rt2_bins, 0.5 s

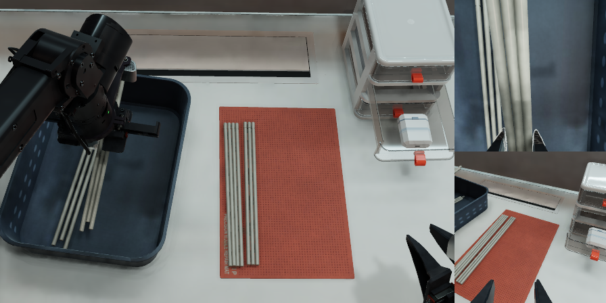R 247 -263 219, 86 39 -32, 41 -91 -1, 27. L 433 135 114, 19 -3 -98, -16 -99 0, 18. Camera 4 0 861, 49 -5 -87, -2 -100 5

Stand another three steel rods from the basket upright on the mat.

0 128 128 128 128 128 128 173 123 104 165 114 95 113 255
